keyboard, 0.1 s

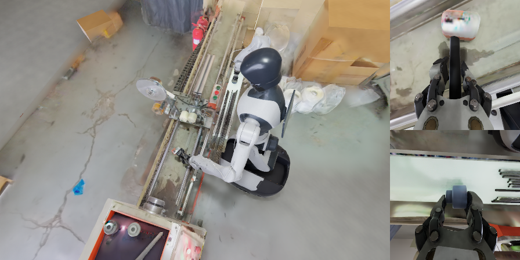R 403 1527 1289, 0 100 0, -24 0 -97, 46. L -104 1617 500, -53 76 38, 63 5 77, 26. Camera 1655, 0 90 43, 100 0 0

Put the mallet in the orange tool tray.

R> x46 L> x26
